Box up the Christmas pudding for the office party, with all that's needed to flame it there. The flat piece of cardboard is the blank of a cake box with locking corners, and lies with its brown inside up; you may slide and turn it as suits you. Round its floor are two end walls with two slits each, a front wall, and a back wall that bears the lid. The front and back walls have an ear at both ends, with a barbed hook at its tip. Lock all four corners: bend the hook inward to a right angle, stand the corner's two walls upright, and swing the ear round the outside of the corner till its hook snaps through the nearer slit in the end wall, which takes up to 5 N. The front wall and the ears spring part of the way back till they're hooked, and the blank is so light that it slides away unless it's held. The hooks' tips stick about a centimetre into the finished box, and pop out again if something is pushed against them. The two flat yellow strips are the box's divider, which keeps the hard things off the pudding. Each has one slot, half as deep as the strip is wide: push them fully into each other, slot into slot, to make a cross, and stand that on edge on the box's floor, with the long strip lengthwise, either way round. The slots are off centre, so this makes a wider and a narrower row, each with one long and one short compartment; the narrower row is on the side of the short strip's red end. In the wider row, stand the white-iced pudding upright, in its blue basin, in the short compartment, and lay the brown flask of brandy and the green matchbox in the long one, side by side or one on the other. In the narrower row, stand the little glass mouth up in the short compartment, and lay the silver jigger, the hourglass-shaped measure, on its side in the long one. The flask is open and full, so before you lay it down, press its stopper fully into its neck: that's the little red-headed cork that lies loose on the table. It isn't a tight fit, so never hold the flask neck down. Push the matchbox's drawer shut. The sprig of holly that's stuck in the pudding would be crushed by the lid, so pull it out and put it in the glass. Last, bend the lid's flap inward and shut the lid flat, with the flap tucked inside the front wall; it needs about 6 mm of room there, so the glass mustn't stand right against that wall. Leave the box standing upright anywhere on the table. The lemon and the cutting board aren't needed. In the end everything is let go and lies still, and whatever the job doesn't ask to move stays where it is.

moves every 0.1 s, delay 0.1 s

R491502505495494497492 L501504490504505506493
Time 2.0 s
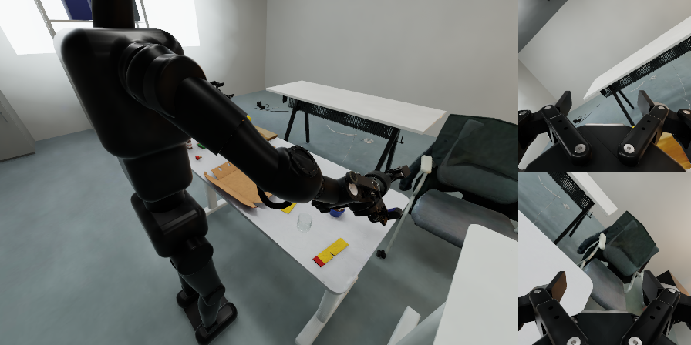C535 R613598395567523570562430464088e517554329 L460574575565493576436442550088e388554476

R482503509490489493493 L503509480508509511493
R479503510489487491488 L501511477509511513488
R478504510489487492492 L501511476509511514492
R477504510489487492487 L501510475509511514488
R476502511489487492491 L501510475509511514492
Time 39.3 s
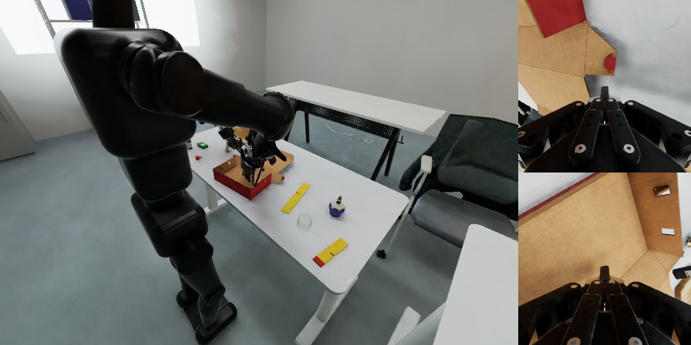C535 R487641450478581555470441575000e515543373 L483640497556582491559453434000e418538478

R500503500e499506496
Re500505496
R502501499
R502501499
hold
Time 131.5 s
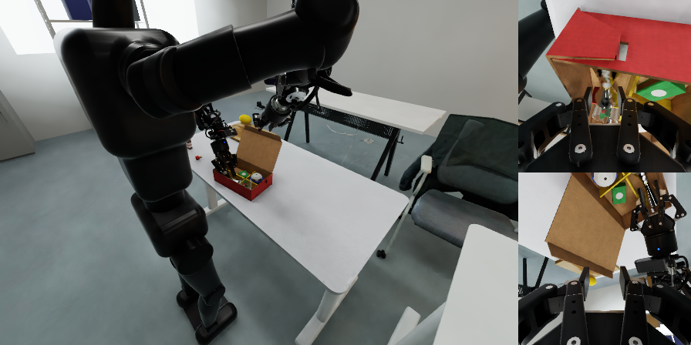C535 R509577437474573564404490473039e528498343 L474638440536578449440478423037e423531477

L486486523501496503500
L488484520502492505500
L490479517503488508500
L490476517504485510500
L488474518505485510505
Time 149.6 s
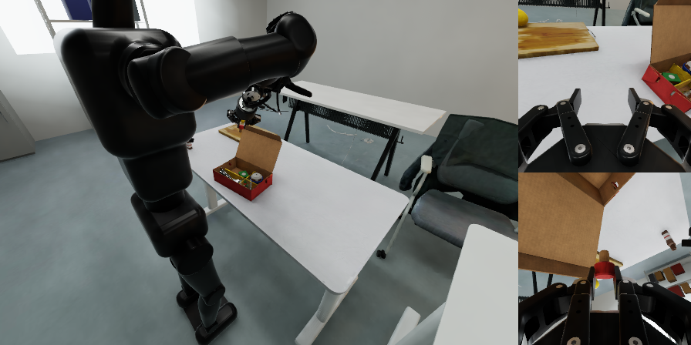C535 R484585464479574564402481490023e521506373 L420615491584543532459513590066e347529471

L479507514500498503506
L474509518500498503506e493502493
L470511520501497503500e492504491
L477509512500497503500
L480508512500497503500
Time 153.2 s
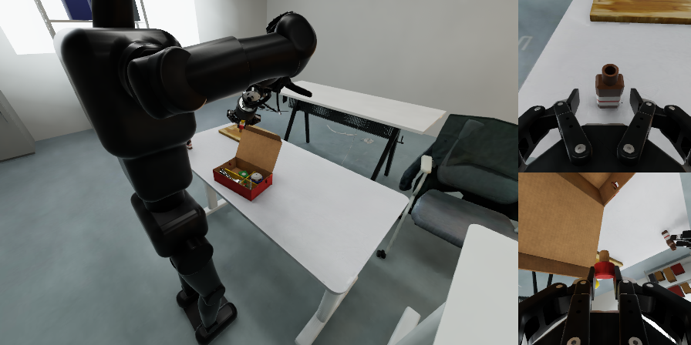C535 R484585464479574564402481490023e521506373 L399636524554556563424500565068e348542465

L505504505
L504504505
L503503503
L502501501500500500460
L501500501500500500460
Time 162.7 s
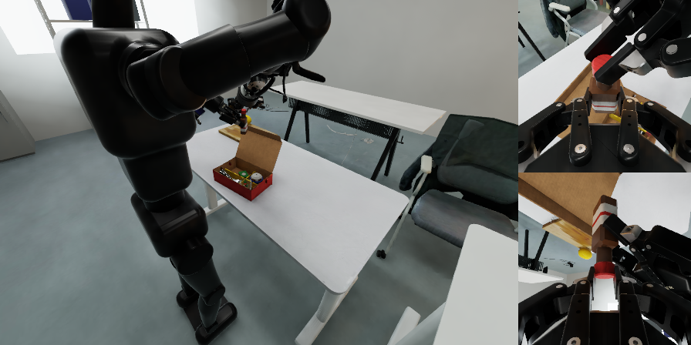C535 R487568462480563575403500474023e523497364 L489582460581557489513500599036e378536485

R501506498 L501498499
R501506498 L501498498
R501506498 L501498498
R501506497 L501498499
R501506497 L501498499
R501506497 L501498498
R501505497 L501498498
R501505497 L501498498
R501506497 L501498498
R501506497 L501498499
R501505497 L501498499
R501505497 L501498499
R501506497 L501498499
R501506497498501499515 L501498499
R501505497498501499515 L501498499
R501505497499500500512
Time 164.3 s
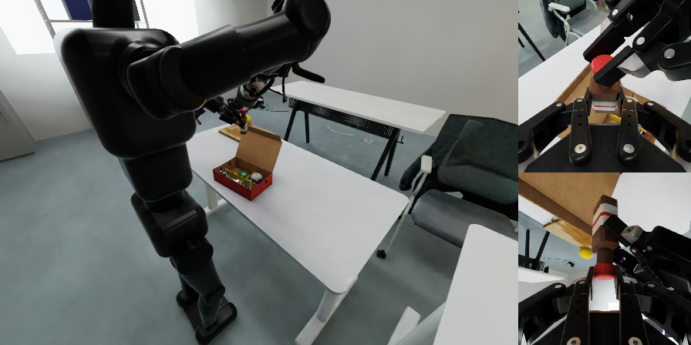C535 R487569462481564575403500475030e523498364 L490581459582556488514501599036e378536485

L497508505
L497507504
L498504502
L499503501
L499502501
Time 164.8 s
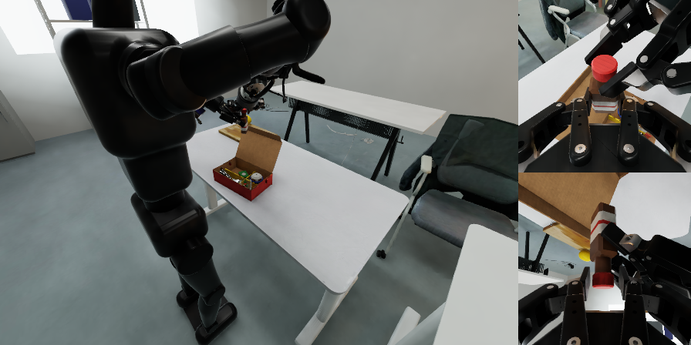C535 R487570462481564575403500475037e523498363 L490581459582556489513500599036e378536485

hold
R503495489
R505491477
R507490475499502502500 L500503500505505498490
R507491477499504504500 L500506499510511497490
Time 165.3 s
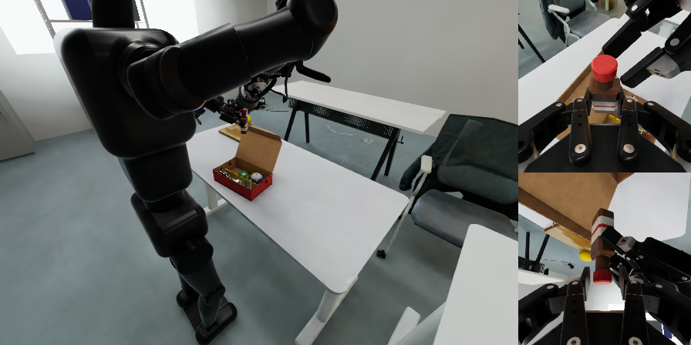C535 R488568456480564574403499475037e524496358 L490582459582556488515499599036e378535485

R506494484498508508500 L499506501512512497490
R504498488496511512500 L500505502513512496490
R502501490496512514500 L500505501513513497490
R502504489496512514500 L500506500513513497490
R501506489496513514495 L500505501513513496490
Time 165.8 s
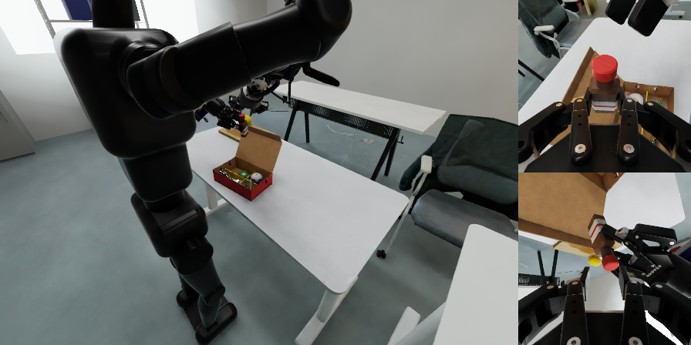C535 R490566448481565574402480493037e526496350 L489586458581555481537476590036e378533486

R501507489496513513495 L499506500512512497490
R500509488495512513495 L500505501512512497490
R501511487495513513500 L501505500512513496490
R501512487495513513500 L501505500513513496490
R500513487495513513500 L500506499513513497490
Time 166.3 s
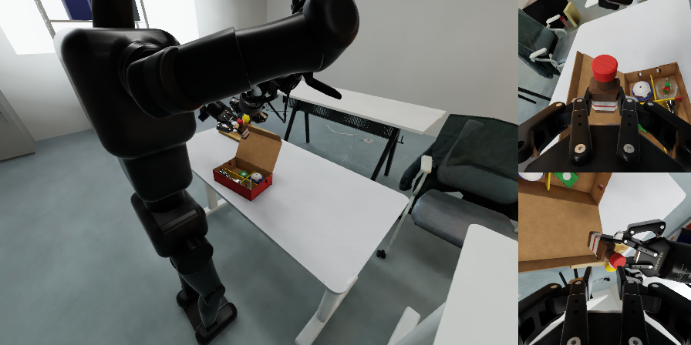C535 R491571442482567572412457519032e528500345 L488589458579556475554455571036e380531486

R500515488495513513500 L501505498512513497490
R500516487494513513500 L501505499512513496490
R500517487494513513494 L501505498512513496490
R500517487494513512494 L500506498512513497490
R499519487493513512495 L501505498512513497490
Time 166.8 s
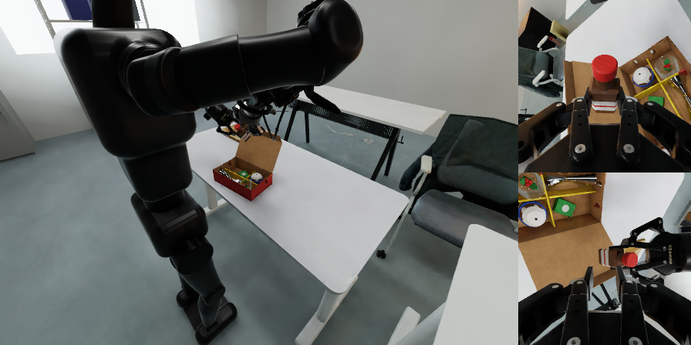C535 R492578436483571569431442543028e529504342 L488593458575558469565438544036e383530487

R499519487494513512500 L501505498513513496490
R499520487494513512500e502516494 L501505498513513496490
R499521487493513513500 L501505498512513497490
R499521488492513513500 L501505498512513497490
R500521489492514512500 L501506498512514496490
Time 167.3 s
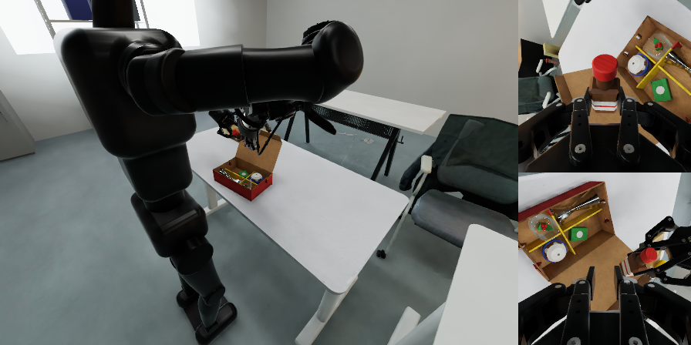C535 R491587430483575564455436563025e530510340 L488596457571562466569429515036e386529488

R500521489493514512494 L501506498512514496490
R499522489493513512494 L501505498512513497490
R500521490492513512494 L501505497512513497490
R500521490492513512500 L501505497512513496490
R500521491492512511500 L501505498512513496490
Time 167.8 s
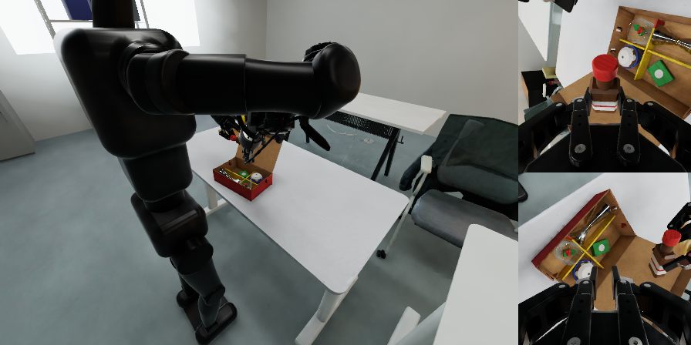C535 R491599423480580556491441580019e531517339 L487601456565567464564426478036e390528488

R499521491492512512500 L501505498512513496490
R499520492492513512500 L501505498512513497490
R500520492492513512500 L501506497512514497490
R500519494492512512500 L501505497512514497490
R500519494491512512500 L501505497511513498490
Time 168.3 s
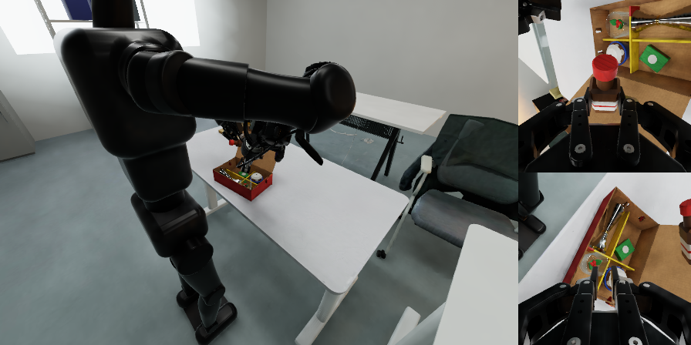C535 R491609418474583549521456587018e530523338 L487604456560572464551431448036e394527488

R499518494491512512500 L501505497511513499490
R499517495491512512500 L501505498511514500490
R499516496491512512500 L501505498511514500490
R500515497492512512500 L502505498511514500490
R500514497492511512500 L501505497511515500490
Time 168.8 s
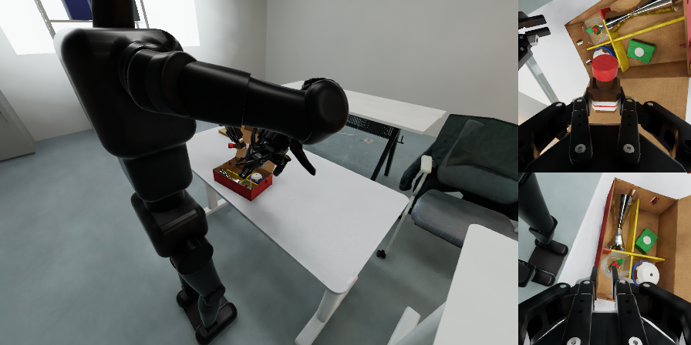C535 R490617416467585542546476585018e530529339 L486608456553578466536443426036e399526488

R500513498491511512500 L501505497511515500490
R500519500493509509500 L501505498512514499490
R501527500496506506500 L502505498512514499490
R499518499498502503500e498505510 L501505496512515498490
R499507498e501496508 L501505497512516498490
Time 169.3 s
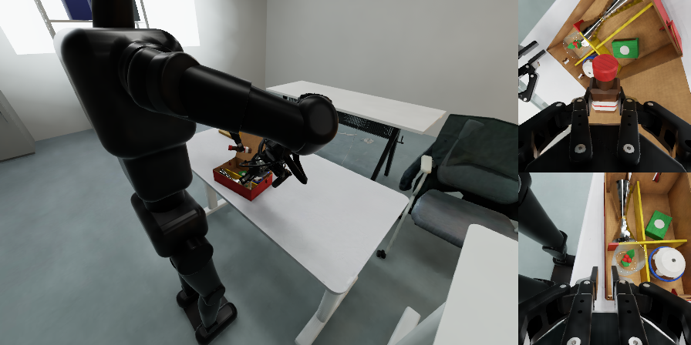C535 R490627414458583537563497578018e528535341 L486612456543586472512464408036e406524486

R501500502 L501505497511515497490
L501505497512515497490
L500505496512515496490
L502504496511515495490
L501505497511515495490
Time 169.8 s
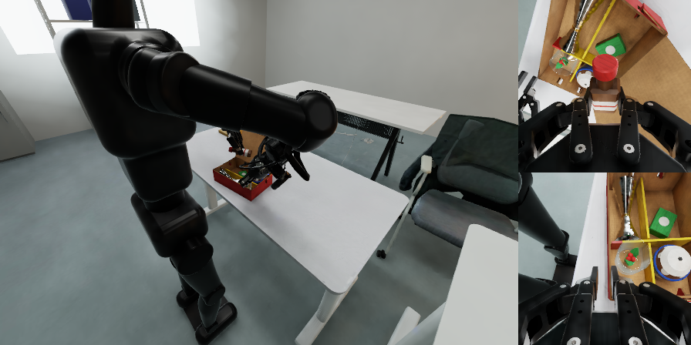C535 R490628414458583537562497578018e528534343 L486615456542589481485486402036e410522485

L501505497511515495490
Re501494505 L500505496511515494490e501503499
Re502493506 L501505496511515493490e500504500
R501499501 L499507496509514493490
L499507497509513493490
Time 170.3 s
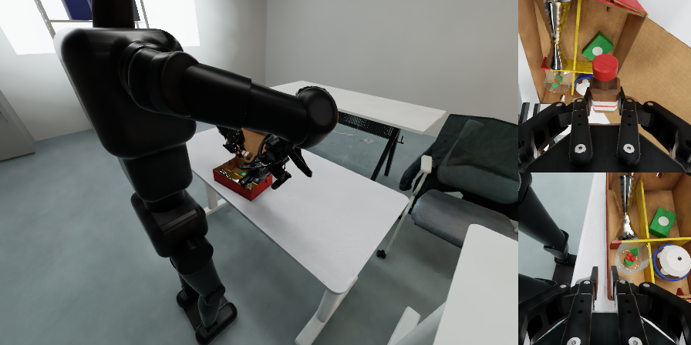C535 R490628415458583537563497578018e529533344 L487618456547587488459510409036e412523485

L499509497506508496490
L500509496502504498490
L501508498
L500508499501502499490
L500508499
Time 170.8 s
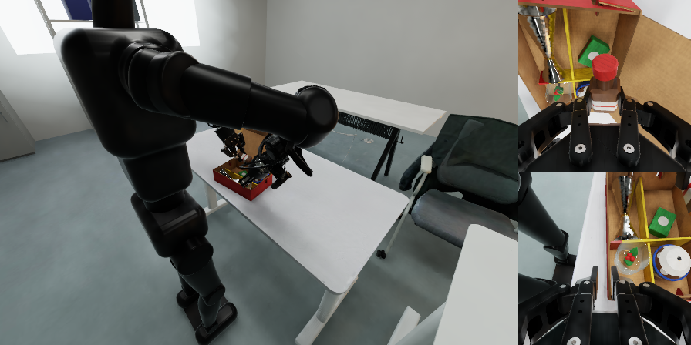C535 R490628415458583537563497578018e529533345 L486622455551585490450519415036e412525484

L500508498500502499490
Re501495505 L501507499500502498490
Re501495505 L500504499
L500502499
hold
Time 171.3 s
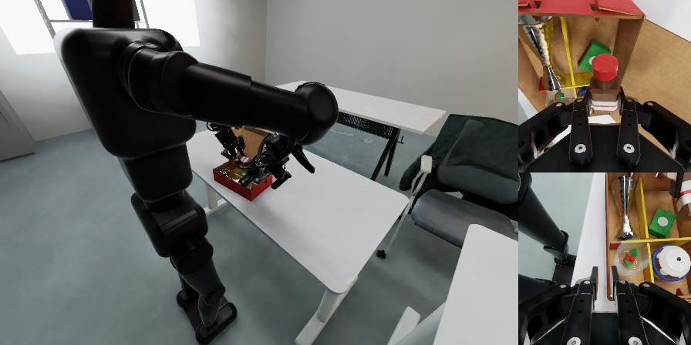C535 R490628415458583537563497578018e529532346 L486625455552584489449521417036e413527484

hold
hold
hold
hold
hold
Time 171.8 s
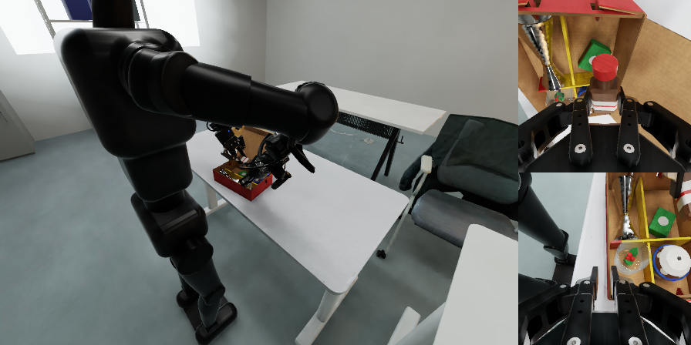C535 R490628414458583537563497578018e529532346 L487625455552584489449521417036e413527484

hold
L498509500
L497517501
L496514500
L498512499
L500513499
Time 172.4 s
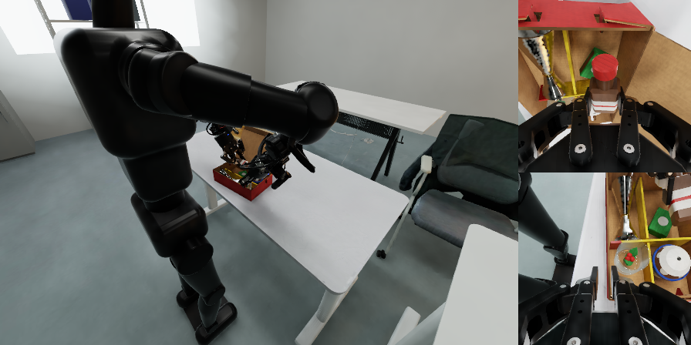C535 R490628415458583537563497578018e529532346 L486630455553584489449521417036e413530483

L499514499
L500510499
L500508499
L500507499
L500507499
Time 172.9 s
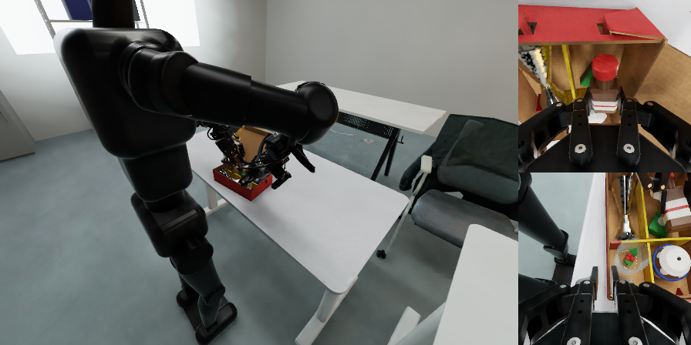C535 R490628415458583537563497578018e529532346 L486635455553584489449521417036e414534481

L500508499
L500508499
L499505499
hold
hold
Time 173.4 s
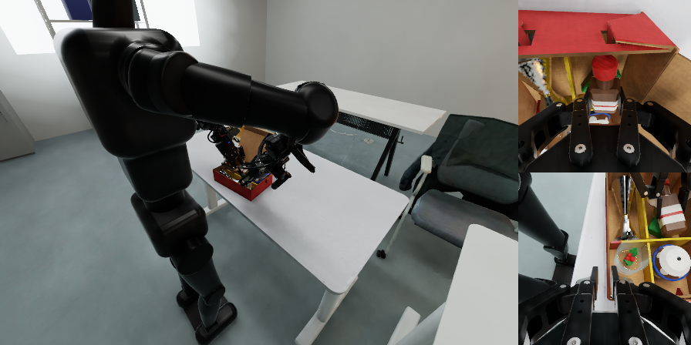C535 R490628415458583537563497578018e529532346 L486638455553584489449521417036e415536480

hold
hold
L500500500501500501514
L500500500501500501506
hold
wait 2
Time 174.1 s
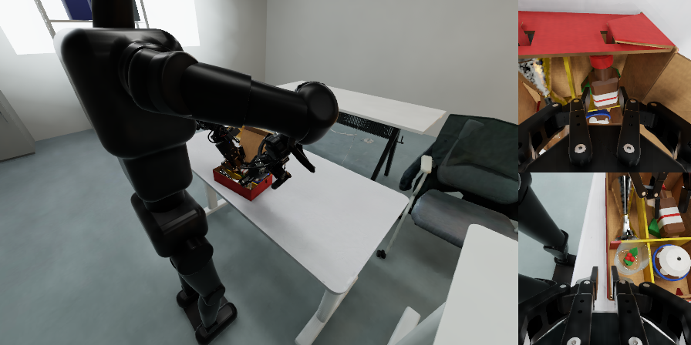C535 R490628415458583537563497578018e529532346 L486638455552585489449521417042e415536480

hold
hold
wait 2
L500488499
L500477499
L502470503
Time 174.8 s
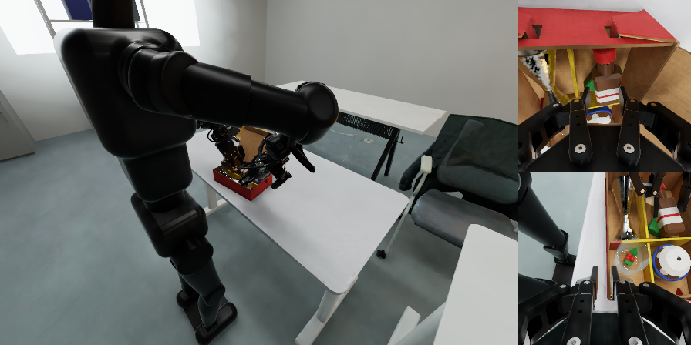C535 R490628415458583537563497578018e529532346 L486636454551585489448520417042e415534481

L501470504
L502476504496495498500
L502482503491491497500
L500488504488488497500
L498491504486487497500
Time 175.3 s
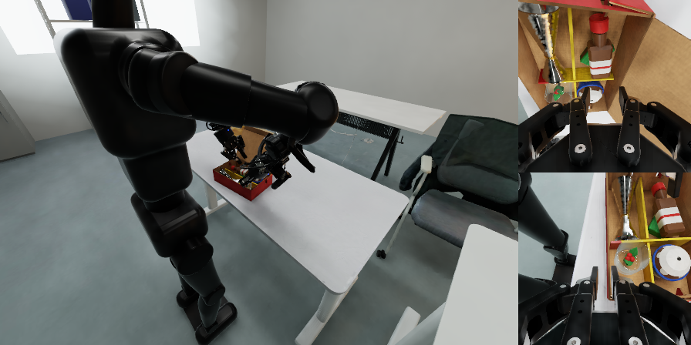C535 R490628415458583537563497578018e529532346 L487624454555582486456515411042e410528484

L498492505486487497504
L498493505486487497500
L498492505486487497505
L497493505486486498500
L498492506486486497500
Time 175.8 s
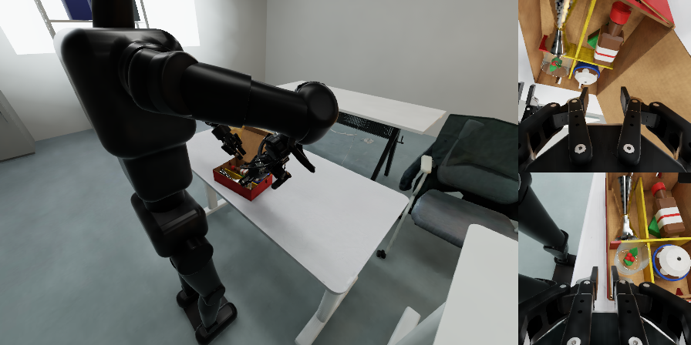C535 R490628415458583537563497578018e529532346 L487619455563575480475495403046e402530486

L498493506486487497500
L498493507486487497500
L498493508486486497500
L497493508486486497506
L497493507486487497506
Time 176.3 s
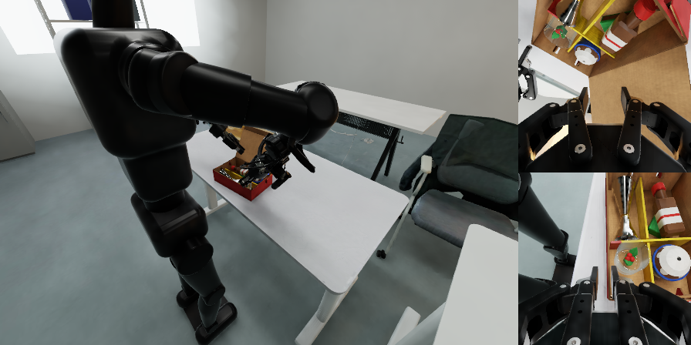C535 R490628415458583537563497578018e529532346 L487615457573565478498470405047e394533487

L498493508486487497505
L498493509486487497500
L498493509486487498500
L497493509486487498500
L498493508486487497500
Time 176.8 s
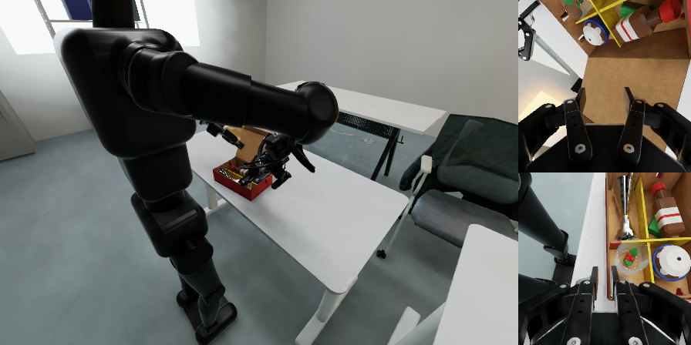C535 R490628415458583537563497578018e529532346 L487610461582554481519443420054e386536486

L497494509486486497500
L497493509486486497506
L497493509487487497506
L498493509487487497506
L498493508486487497500
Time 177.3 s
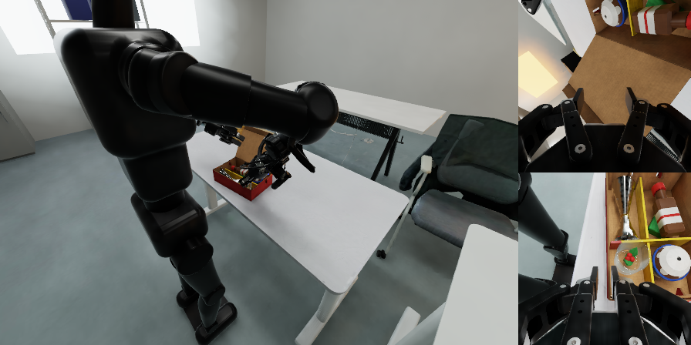C535 R490628415458583537563497578018e529532346 L486606464589545489531424444059e380539484

L497494508486487497500
L497494509486487497500
L497493509486487497500
L498493509486487497500
L498493508486487498500
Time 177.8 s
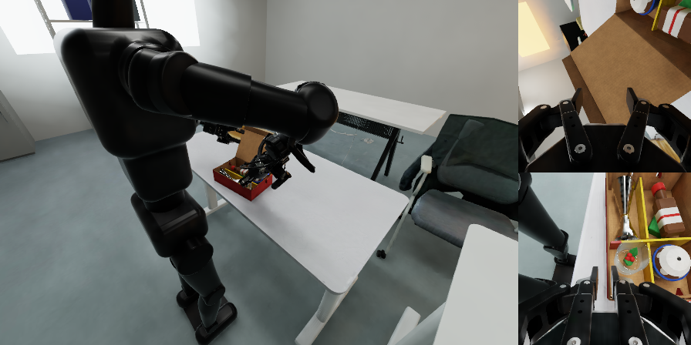C535 R490628415458583537563497578018e529532346 L486601468593537499536410474061e376542481

L498493508487487498500
L498493507487487497500
L498493507486487497500
L498493506485487497500
L499493506486487496500
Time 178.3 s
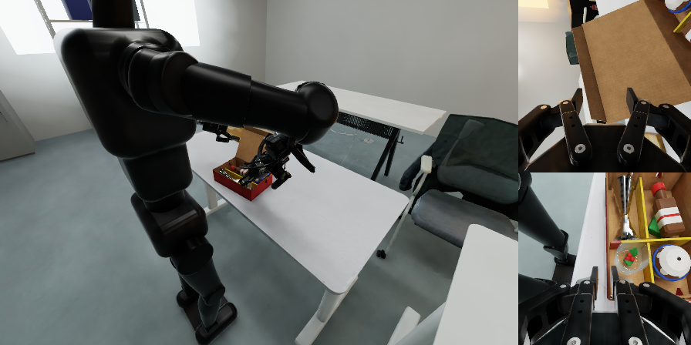C535 R490628415458583537563497578018e529532346 L485597473593534513533406506061e372546479

L499493505486487497500
L498493505486487497500
L499496502492493498500e495509492
hold
hold
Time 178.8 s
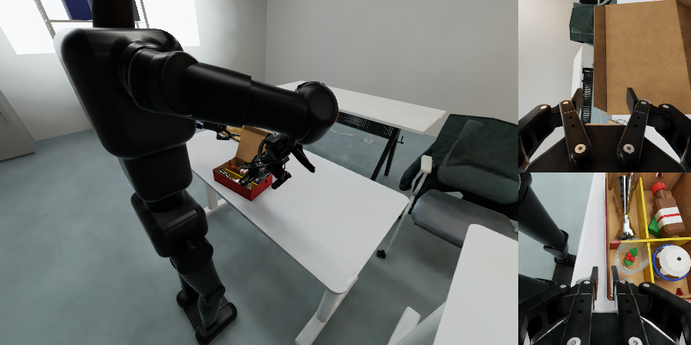C535 R490628415458583537563497578018e529532346 L485594475592533523525408531061e370550475

hold
hold
R501506503 L506502503
R501512506 L512504505
R500510503 L510502504
R499510500 L508502502
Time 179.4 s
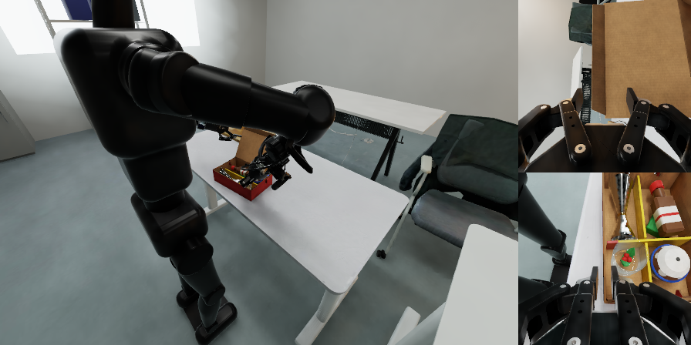C535 R490630416458583537563497578018e528533347 L487595476591533523525408531061e372551475

R500511499 L508504503
R500511498 L509503503
R500507499 L506502502
R500503499500500500482 L505502501
R501501500500500500482 L506503502
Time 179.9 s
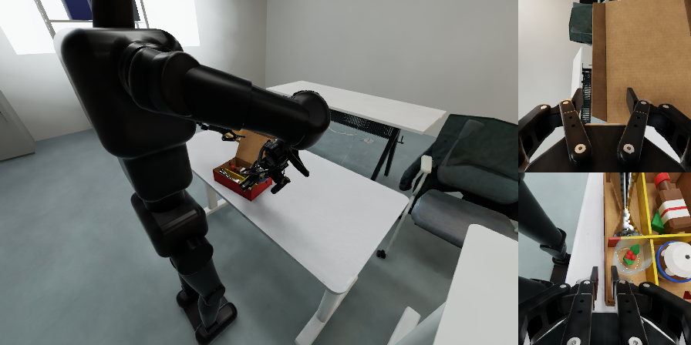C535 R490634416457583537562497578013e527536349 L491596477592533523525408531061e375553475

R501501499500500500493 L507503502
L507503502
Re501497504 L505502502
Re501497504 L502501501500500500460e500504497
L500501501500500500460e498504497
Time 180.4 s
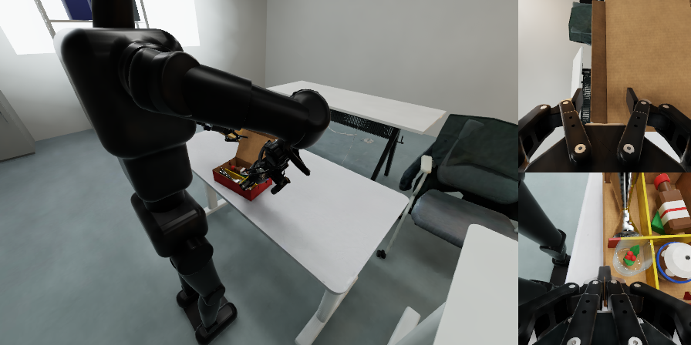C535 R490634416457582538563497578003e527536349 L494597477592533523525408531061e378554475

L499502500500499500460
L499503500500499501469
L498505499499500502481
hold
L500499502
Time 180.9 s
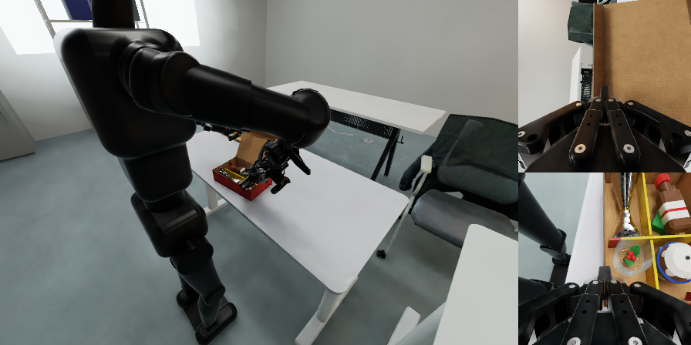C535 R490634416457582537562497578003e527535349 L494598477591533523525408531000e377555474

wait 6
L494498499
L488495497
L485494496
L485495496
L486492497498500501517
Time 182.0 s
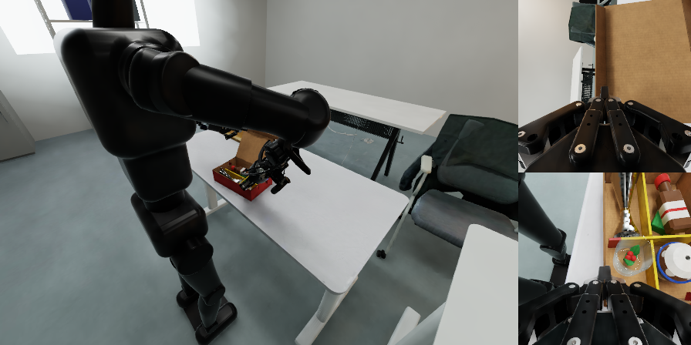C535 R490634416457582537562497578003e527535350 L489596476591533523525408531000e373553474

L487488498497500502517
L493491501493500506522
L499495502488500510512
L503492504488500510515
L504491504488500510510
